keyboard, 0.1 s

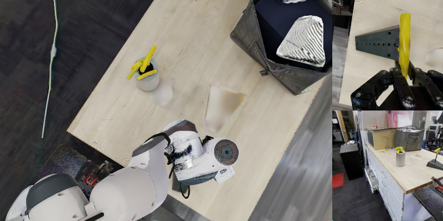R 113 1259 94, -12 99 4, 29 -1 96, 19. Camera 1435, -1 98 20, 100 1 0

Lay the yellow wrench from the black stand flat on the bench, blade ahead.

> a1 r2 s1 x19
